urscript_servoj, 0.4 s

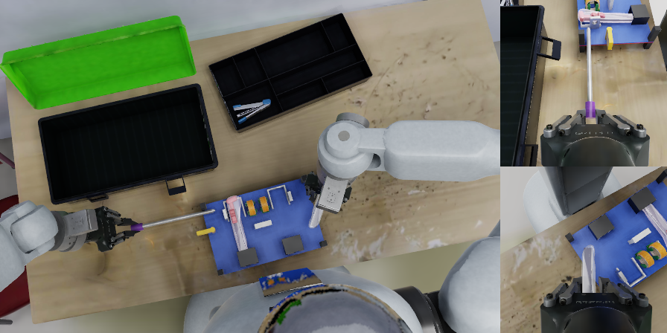R joints -11 40 -65 118 -23 -10 -73, 235 -136 98, -15 9 -98, 51 86 0, 26. L joints -15 -16 109 -100 -29 -4 28, 274 270 46, 0 -50 -86, -100 0 0, 16. Camera 95 49 1343, 20 -4 -98, -21 -98 0
servoj([-0.1917, 0.7062, -1.1284, 2.0592, -0.3977, -0.1699, -1.2746]) # right
rq_move(190) # right
servoj([-0.2635, -0.2826, 1.9108, -1.7446, -0.5135, -0.0703, 0.4836]) # left
rq_move(215) # left

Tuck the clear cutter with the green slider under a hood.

servoj([-0.1266, 0.9882, -1.2150, 1.9441, -0.4919, 0.1091, -1.3458]) # right
rq_move(254) # right
rq_move(255) # left
